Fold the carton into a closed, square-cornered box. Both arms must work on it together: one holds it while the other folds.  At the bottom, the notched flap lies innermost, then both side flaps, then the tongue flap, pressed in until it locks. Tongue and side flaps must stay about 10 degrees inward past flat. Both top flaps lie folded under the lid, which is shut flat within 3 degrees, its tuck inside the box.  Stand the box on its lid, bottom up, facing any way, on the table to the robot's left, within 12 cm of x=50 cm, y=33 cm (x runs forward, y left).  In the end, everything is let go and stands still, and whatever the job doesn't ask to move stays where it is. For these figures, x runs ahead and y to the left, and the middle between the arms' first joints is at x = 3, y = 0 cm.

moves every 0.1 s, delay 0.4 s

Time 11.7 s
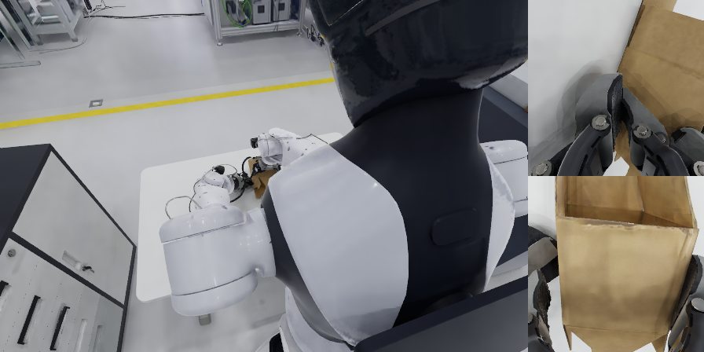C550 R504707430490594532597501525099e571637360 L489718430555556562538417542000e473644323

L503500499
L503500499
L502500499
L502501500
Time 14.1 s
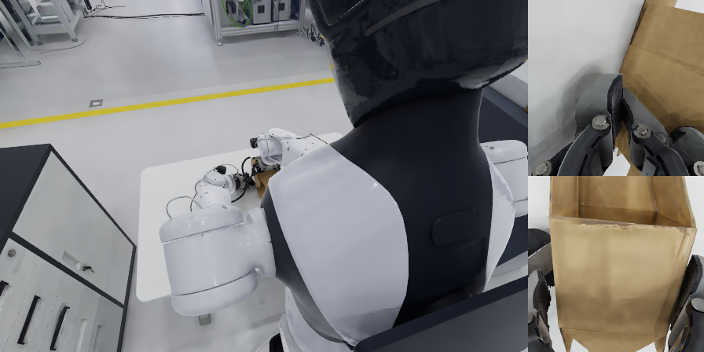C550 R503707430490594532597501525099e571637360 L490718429556556561537417542000e473644322

R504485500500500500484 L487489489501500500509
R508471499500500500492 L488490488501500500507
R505477502501500501492 L493494492
R502486500506493500492 L493493492500500499506
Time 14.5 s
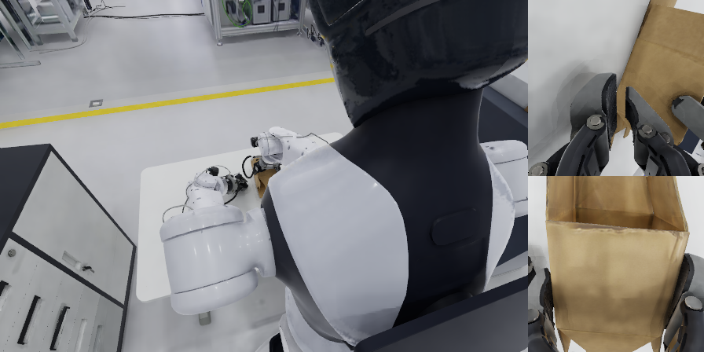C550 R504706431491594532597501525089e572637361 L483715425556556561537417542009e472647317

R502489496510487499490 L492490489500500499506
R502488493512485499490 L490489487501499499510
R502489493512485499490 L492488486501499498507
R501489494512484499490 L493487485500499497510
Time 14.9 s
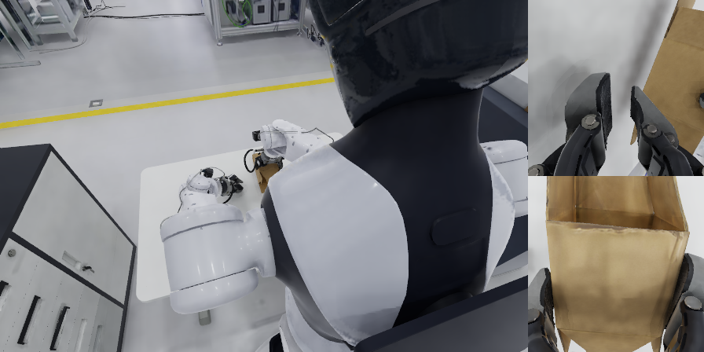C550 R506698431490594533596501527089e576638362 L479711421556556561537417542018e471649311

R502489494512484499490e528505501 L494487486500499497506
R503490494512485499490e529504501 L496486486501499496509
R503491494512485499490 L497486485501498496507
R503492494512485499490 L497487485500498496510
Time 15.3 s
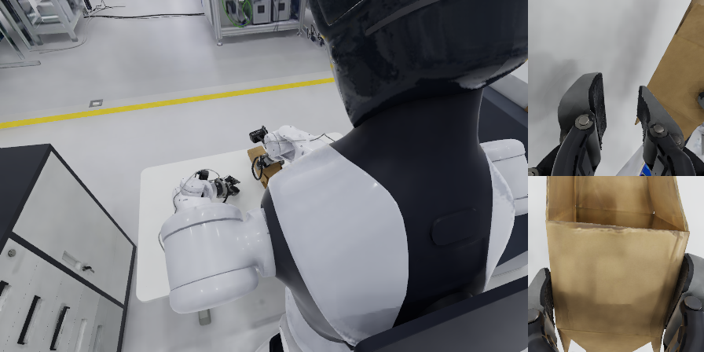C550 R506693429483588545589493546089e585642360 L476707415557554562535416542029e471652306

R503493493512484499490 L499486486501499495507
R503494493512484499490 L499485486501498495510
R504495494512485499490 L500486485500498495507e498503481
R504496494512485499490 L502486486501498494510e496502480
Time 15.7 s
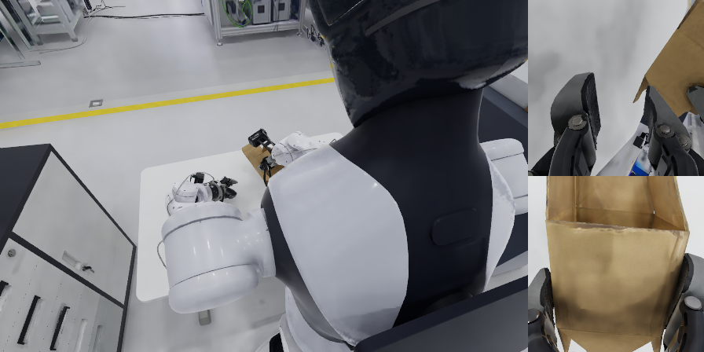C550 R507688427473579555576483562089e596644360 L474702409558551563529414543040e472653299

R504496493512485499490 L501487485501498495506
R504497493512485499490 L502487485500498494510
R504497493512485499490 L502485485500498494507
R504498493512485498490 L503485486501498494510
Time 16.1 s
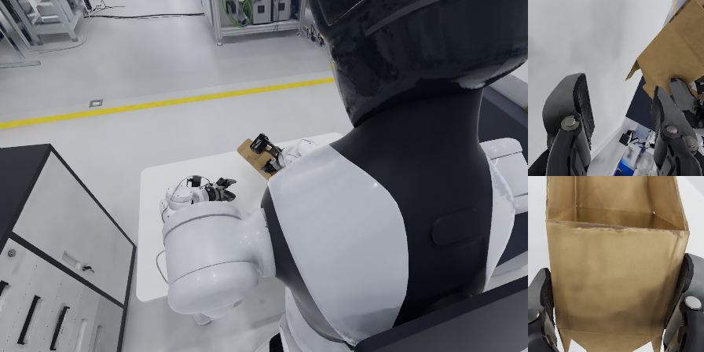C550 R508686425461569561561470574089e606644359 L474696403561546565520412543052e472655293

R504498493512485498490 L503486486501499494506e496500481
R504498493512485499490 L502486486500498494510e493499479
R505497494512485499490 L501488485500498495507
R505498494512484498490 L503486485501499494510
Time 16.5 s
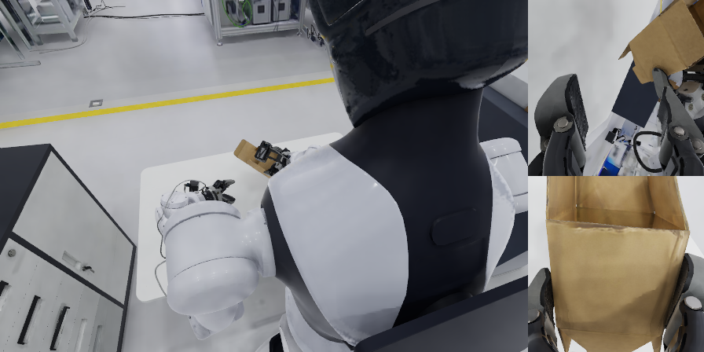C550 R509684422448559562543455578089e616643358 L474691397562541567512411543063e473655286

R504497494512485499490 L502486486501498494506
R504497495512485499490 L504485487500498494510e500498481
R504498494511485498490 L505485487500498494507e498497480
R505498495512485498490 L506485487500499495510
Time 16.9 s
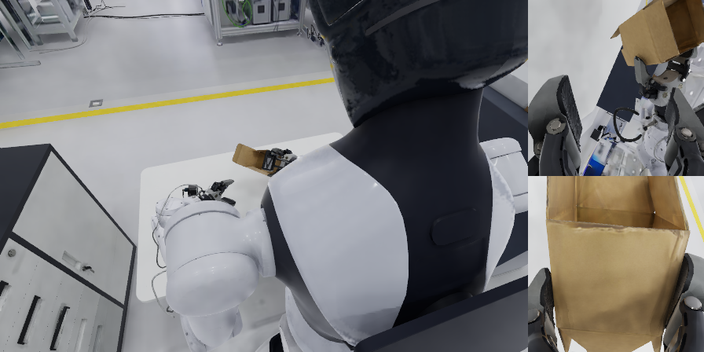C550 R510683419436549559525441577089e624639359 L475686391564535569503410543075e472655278

R505498495512485499490 L508485489501498495506
R505499495512485499490 L511484494501498496510
R505499496512485498490 L513485497500499496507e504498489
R505499496511487498490 L514487502501499497510e499498493
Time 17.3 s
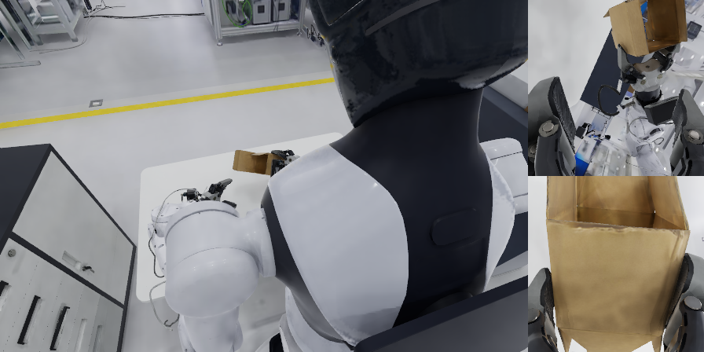C550 R511681417424540551508428569089e630635360 L476680386564529571494410543086e473654272

R504499497509489499490e505496500 L513493504500500499506
R503499497507491499490e503498499 L512495504
R503500499504495500490 L507496503
R502500499503496500490 L506496504501500500507
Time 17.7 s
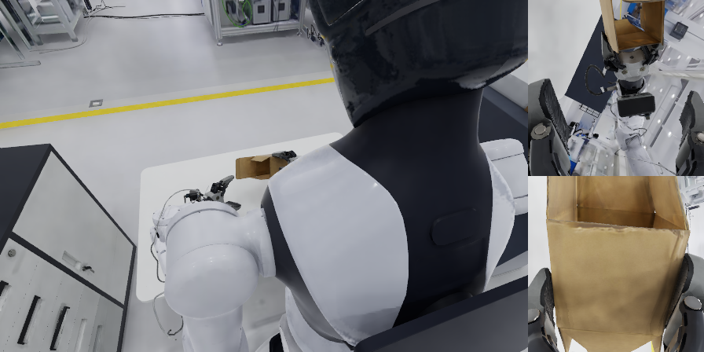C550 R512680414415534539493417555089e634631361 L480674384564525572487410542097e476654268

R501499499504495500490 L506497504501500500507
R501499499505494499490 L507496504
R502499499505494499490 L507496504
R502499498504495500490 L507496505
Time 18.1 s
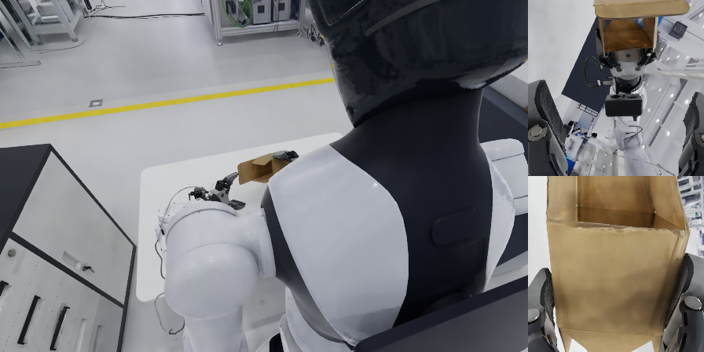C550 R513680413411531532486413547089e635630361 L484672384565525572487411543103e476654267

R502500499503496500490 L506497504
L503498502
L501499501
L501499501
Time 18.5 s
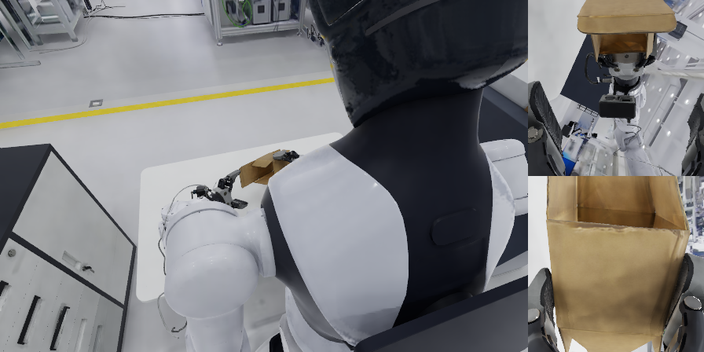C550 R513679412409530527482410539089e636629362 L486671386565525572487410542108e477654268

hold
hold
hold
hold
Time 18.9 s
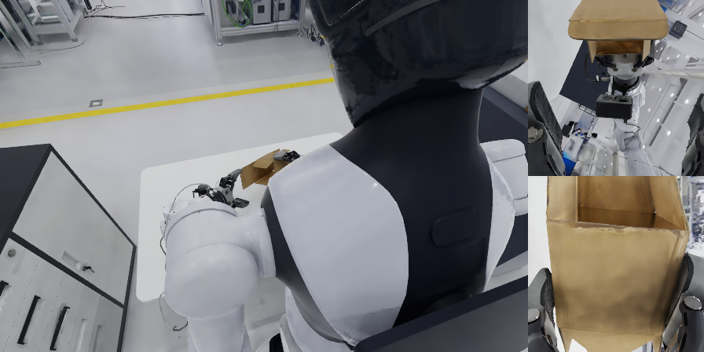C550 R514679412408530525481409537089e636629362 L487671386565525572487410542108e478654269

L510504511501500501500
L520508522502501502500
L526509526502502502500
L516507517
L517507516501501501500
L520510521502501503500
L525510525502502502500
L516508517
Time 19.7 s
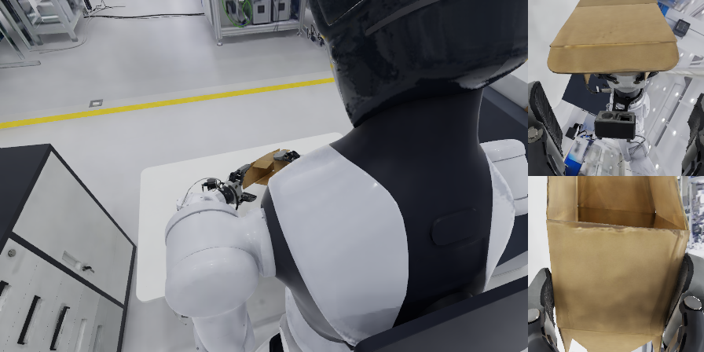C550 R514679412408530525481409537089e636629363 L494673394565525572490409540108e480655274

L514506515501501501500
L512505515
L513502515501501501500
L510503512
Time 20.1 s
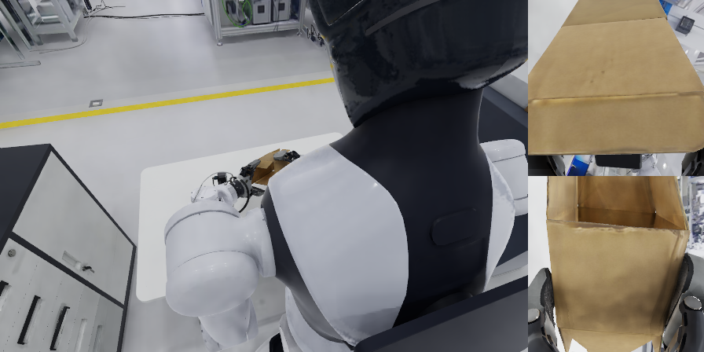C550 R514679412408530525481409537089e636629363 L502676402565525572493408538108e482656280

L508502509
L507503507501500501500
L505502507
L505502506
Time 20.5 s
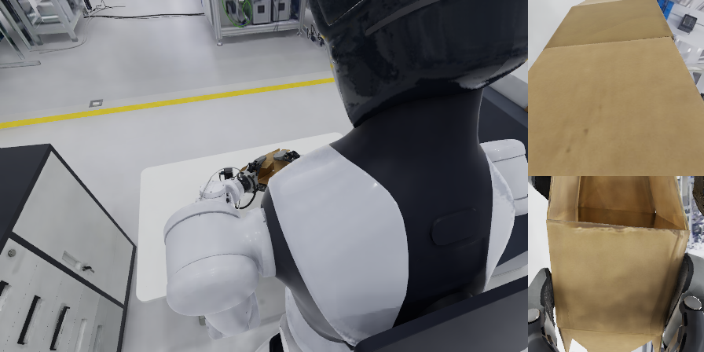C550 R514679412408530525481409537089e636628363 L507677408565525572495407537108e483656285

L503501504
L502498503
R499499498 L501494503
R499500498 L501495503
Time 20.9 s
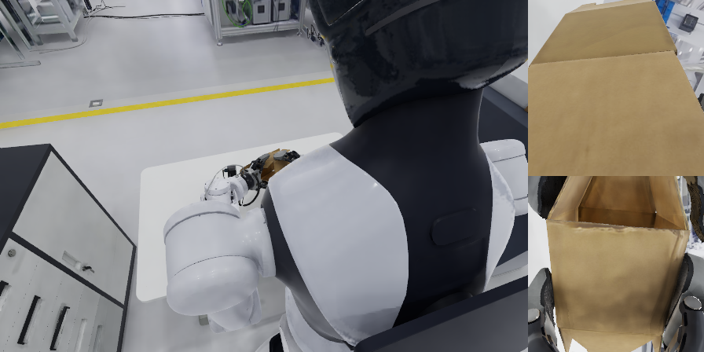C550 R514679412408530525481409537089e636628363 L509678411565525572496407536108e484656288

L501496502
L501497501
L501497501
L501497501
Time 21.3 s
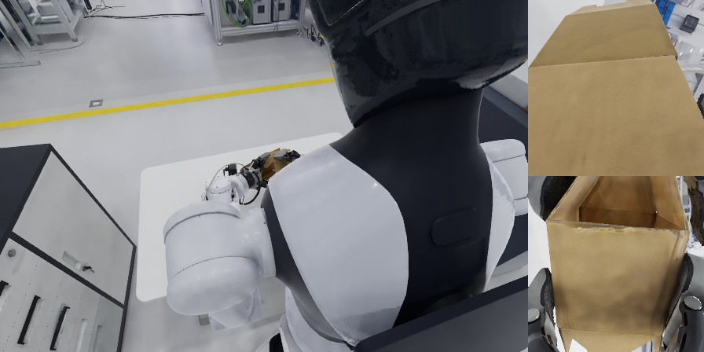C550 R514679412408530526481409537089e636628363 L510678412565526572496407537109e484656289

L501498501
L501498501
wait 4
L493499489498499497500
L487498480496499495500
L484500477495499496500
R502499506 L483503481496498498500
R502498506 L486505484496498498500
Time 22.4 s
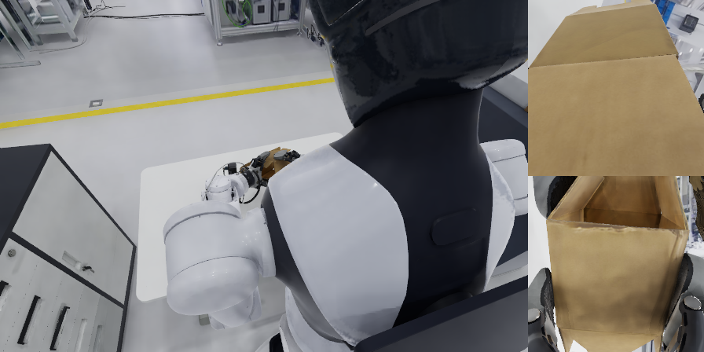C550 R514679412408529525481409537089e636628362 L509676412565525572495407536109e484656289

R502498505 L490506489497499499500
R501499503 L494506495498499500466
R500499502 L497506499498500500466
L498506499498500501460
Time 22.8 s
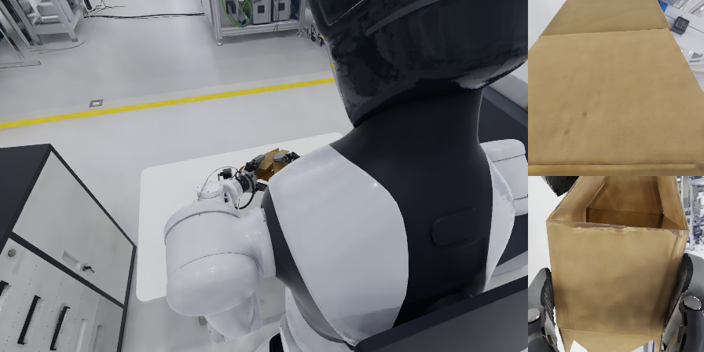C550 R513680411408530524481409538089e636629362 L505674405565523572489409540109e484656283

L498506499498500501470
L498506499498499501466
L498506500499499501479
L500507502499500500489
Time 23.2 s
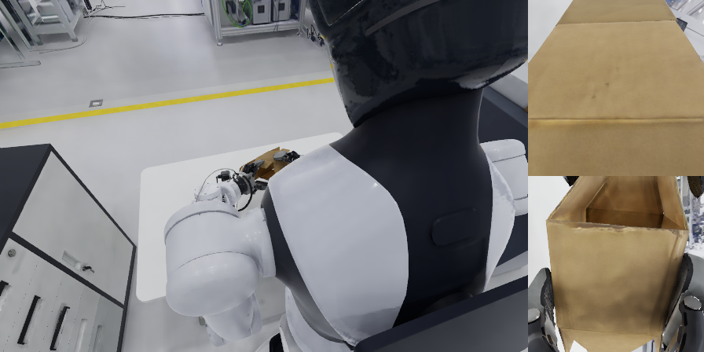C550 R514679412408530525481409537088e636629363 L504675404565523572488409541075e484656282

L501508503
L501507502
L502507502
L502508503
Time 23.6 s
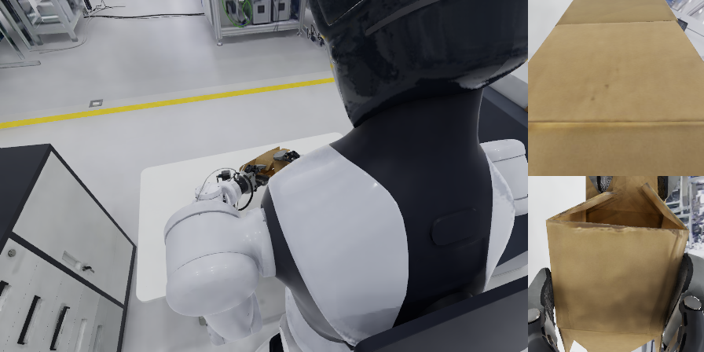C550 R514679412408530525481409537088e636628363 L505675405565523572488409540037e484656283

L501508502
L499507501
L499507500
L498506500
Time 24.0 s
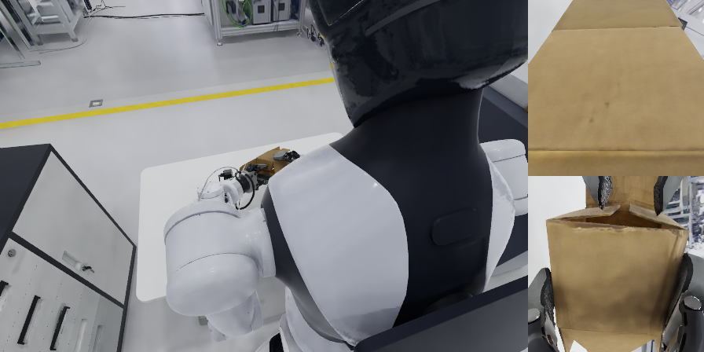C550 R514679412408530525481409537088e636628363 L506675407566523572488409540036e484656284

L498506499
L497506499
L497506498
L497506498
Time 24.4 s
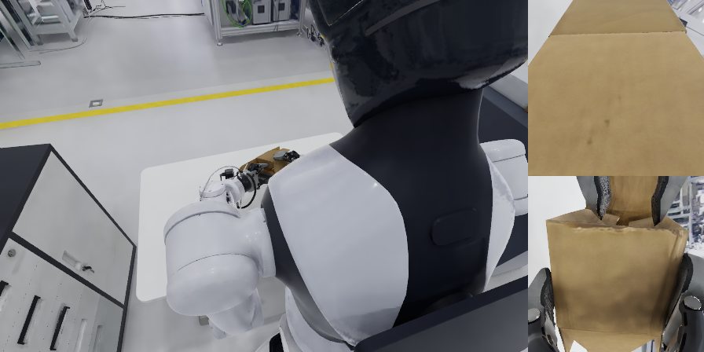C550 R514679412408530525481409537088e636629363 L507676408566523572488409540036e485656285

L498505498
L498504499
L498503499
L499502499
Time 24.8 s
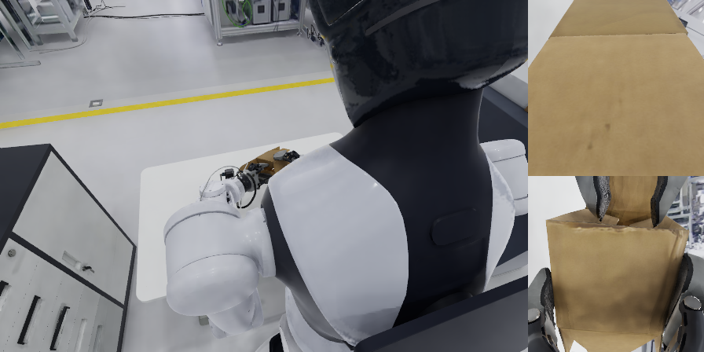C550 R514679412408530525481409537088e636629363 L507676408566523572488409541036e485656285

L499501500
hold
hold
L491496489500500500508
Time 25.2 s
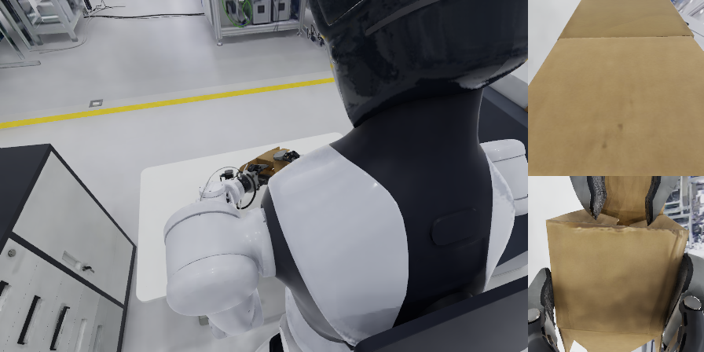C550 R514679412408530525481409537088e636629363 L507677407565524572488410541036e485656285

L481492478500500500508
L481492478500500501506
L481491479501500500509
L480489475501500500508
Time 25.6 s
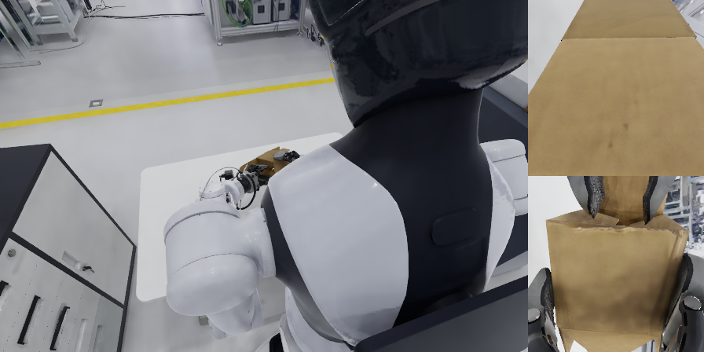C550 R514679412408530525481409537088e636629363 L506677407565524572488410542037e484656284

L481492478500499500505
L478494482500500500510
L472496483500500500509
L473498487500500500506
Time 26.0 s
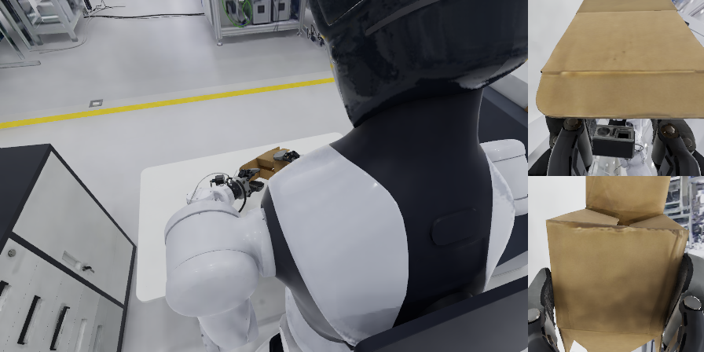C550 R514679412408530525481409537088e636629363 L498674398565525572488410542048e481656277

L489498494515506516506
L498499499529512533505
L503501499532514539508
L503499499533514538506
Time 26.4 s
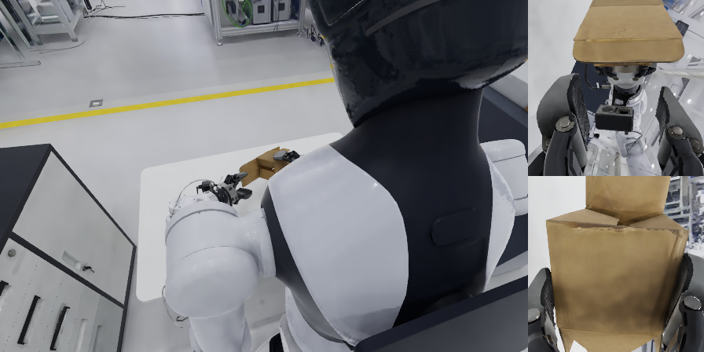C550 R514679412408530525481409537088e636629363 L488672390565525572488410542059e477655272

L503499498533514538509
L502500498533514538506
L503499499533514538509
L503499499533514538506
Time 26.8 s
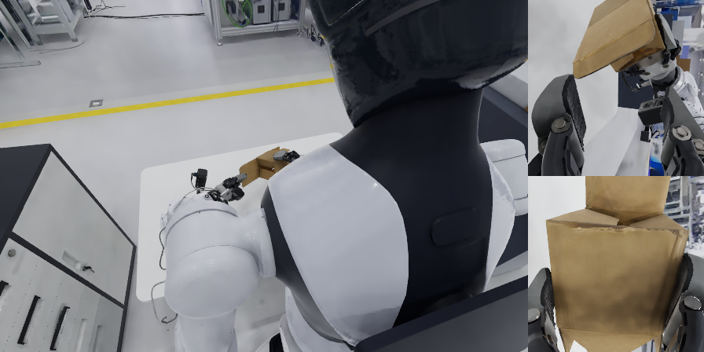C550 R514679412408530525481409537088e636629363 L486672390565526572535406502067e470653269

L512502507519508521500
L520504517504502504500e497502512
L525505521500501499500e493502515
L524506518
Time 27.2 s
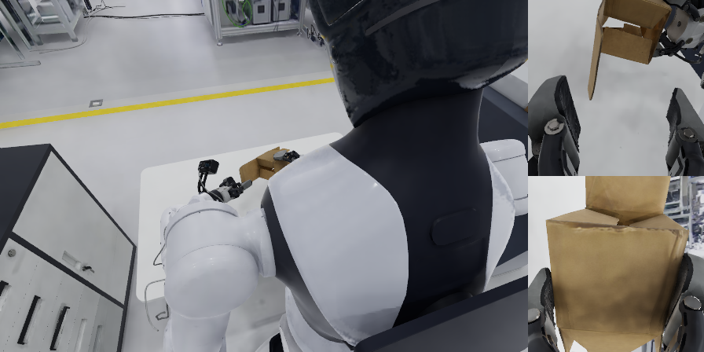C550 R514679412408530525481409537088e636629363 L486672390564527572574452453078e466652267

L528502509501506497500
L532496502501510494500
L529495499501512494500e484498514
L526495498502513494500e478496516
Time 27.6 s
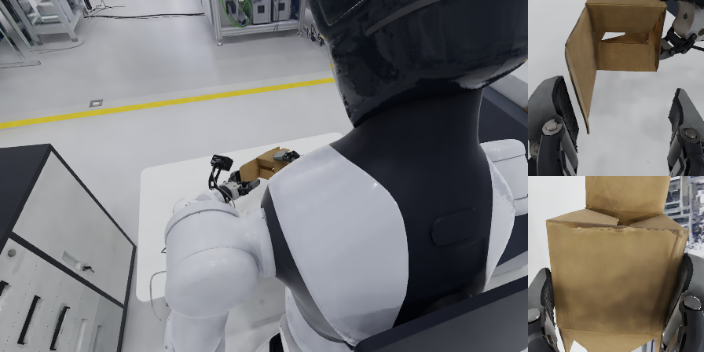C550 R514679412408530525481409537088e636629363 L493674396564526572576465445079e465653271

L514499498501509497500
L500501497500503499500
L490500495
L488500494e479492495
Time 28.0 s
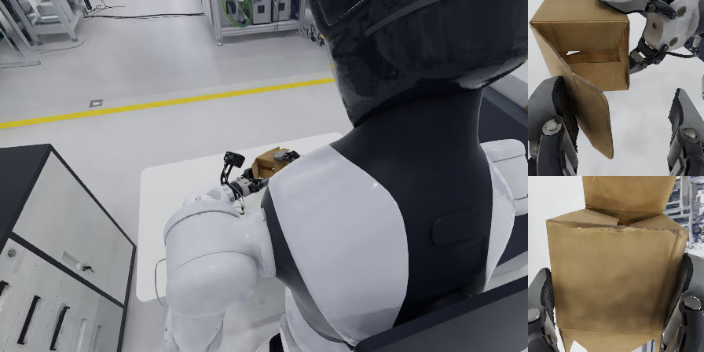C550 R514679412408530525481409537088e636629363 L504672397575520563565461435080e463653277

L494499497e479492497
L499501501
L500501504
L497503505
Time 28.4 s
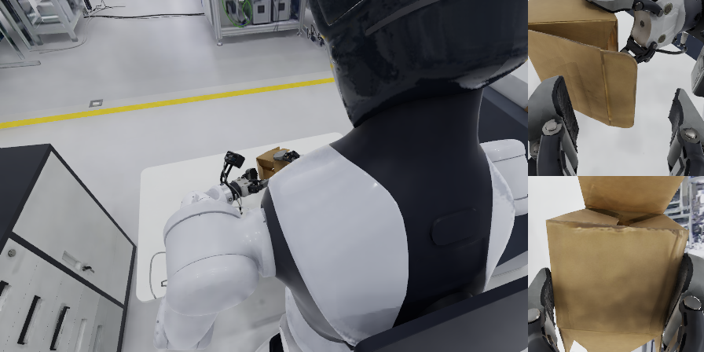C550 R514679412408530525481409537088e636629363 L504672396579518559561460431080e459652279

L497503506e488495507
L498502506e486494508
L497504504
L500502502
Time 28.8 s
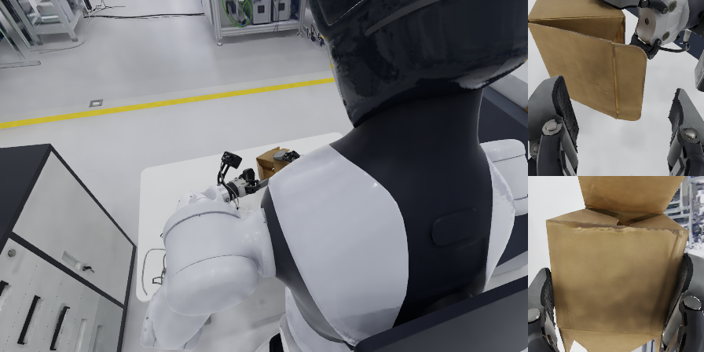C550 R514679412408530525481409537088e636629363 L502673396579518559561460431080e453650279

hold
hold
hold
L499500506
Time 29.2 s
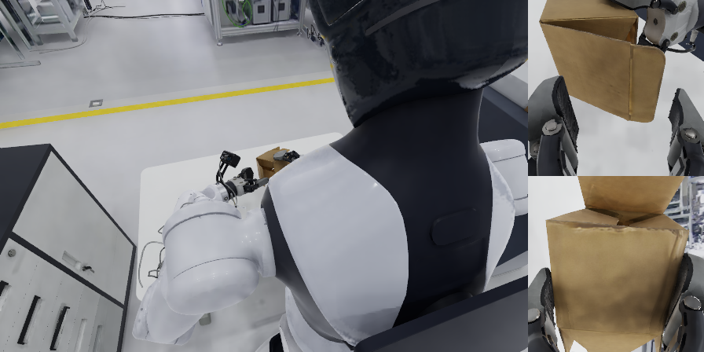C550 R514679412408530525481409537088e636629363 L501674398579518559561460431080e450648281

L496501512501499498500
L502503512
L509506508e497499509
L511506508e494497510
L506507507
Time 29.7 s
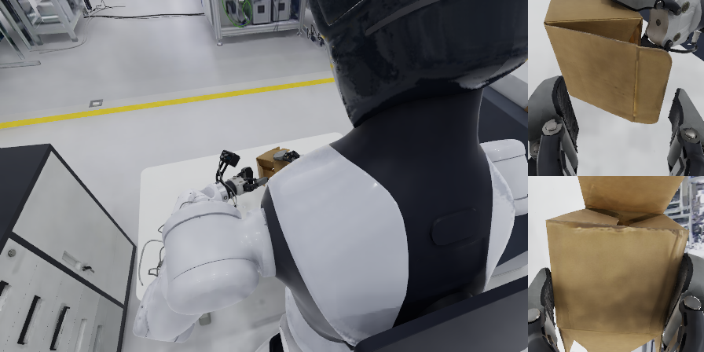C550 R514679412408530525481409537088e636629363 L500674400579518559561460431080e450648283

L503505505
L503503505
L502503506
L502503506e493496508
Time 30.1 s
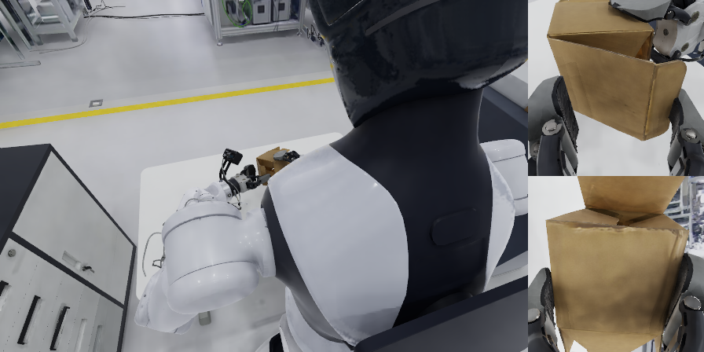C550 R514679412408530525481409537088e636629363 L503675403578516560561460431080e450648287

L501502505e491495508
L499504505
L499503504
L500502503
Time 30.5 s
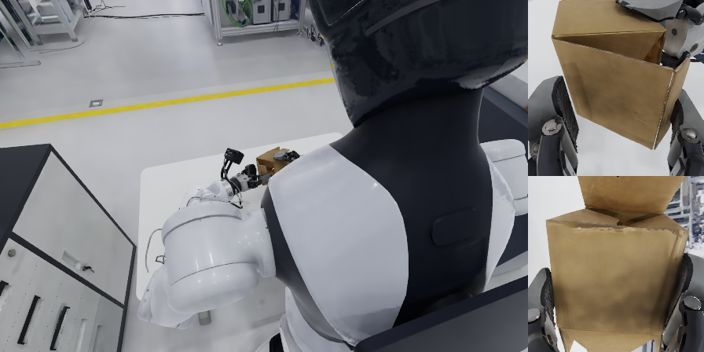C550 R514679412408530525481409537088e636629363 L504677406578516560561460431080e450648289

hold
Le496497502
Le495497502
hold
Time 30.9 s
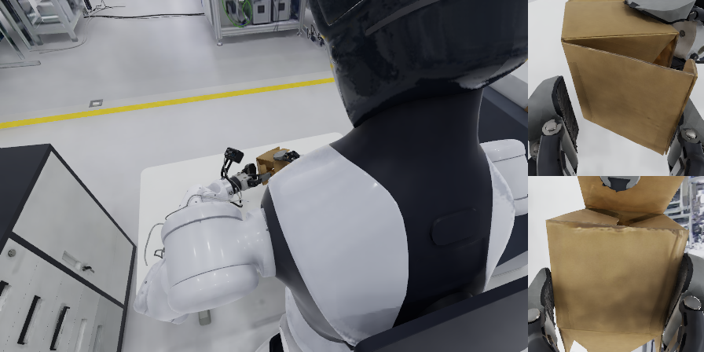C550 R514679412408530525481409537088e636629363 L503678407578517560561460432080e448647291

hold
hold
L498494499
L497488498
